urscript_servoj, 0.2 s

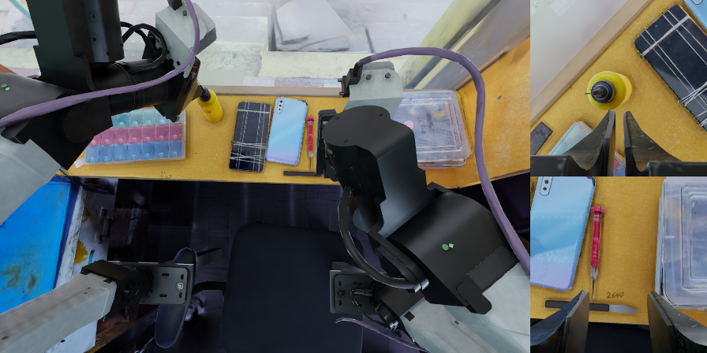R joints 38 60 45 -29 27 20, 266 -127 157, 79 3 -61, 7 -100 5, 41. L joints -15 79 60 -25 18 26, 352 119 166, 59 -47 -65, -70 -70 -13, 6. Camera 115 -21 570, 21 3 -98, 4 -100 -3
servoj([0.6593, 1.0545, 0.7923, -0.5032, 0.4791, 0.3555]) # right
rq_move(136) # right
servoj([-0.2580, 1.3770, 1.0508, -0.4310, 0.3076, 0.4523]) # left
rq_move(238) # left

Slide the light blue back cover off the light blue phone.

servoj([0.7354, 1.0943, 0.6942, -0.2522, 0.6161, 0.4040]) # right
servoj([-0.2973, 1.4429, 0.9970, -0.2175, 0.4073, 0.5505]) # left
rq_move(255) # left
